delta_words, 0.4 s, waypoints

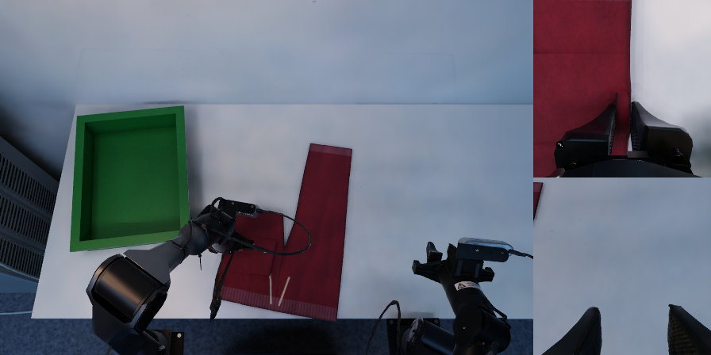R 357 863 176, 7 70 71, 99 0 -10, 34. L -99 1039 220, 1 100 1, -98 1 18, 12. Camera 1063, 0 93 36, 100 0 0

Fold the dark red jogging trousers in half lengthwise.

R right 0 tipaway 0 open 1 L right 12 up 60 near 4 cw 1 close 12
